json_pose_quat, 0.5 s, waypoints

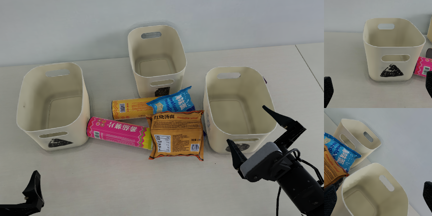R 225 -237 235, 95 26 -17, 30 -66 69, 105. L 181 304 192, 96 2 -29, 4 -100 7, 105. Camera -37 -4 728, 57 -7 -82, -12 -99 0
{"right": {"position": [0.225, -0.237, 0.235], "rotation": [0.160, 0.662, 0.380, 0.625], "gripper": 0.105}, "left": {"position": [0.181, 0.304, 0.192], "rotation": [0.016, 0.803, 0.037, 0.595], "gripper": 0.105}}

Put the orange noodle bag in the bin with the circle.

{"right": {"position": [0.237, -0.193, 0.201], "rotation": [0.195, 0.499, 0.645, 0.545]}}
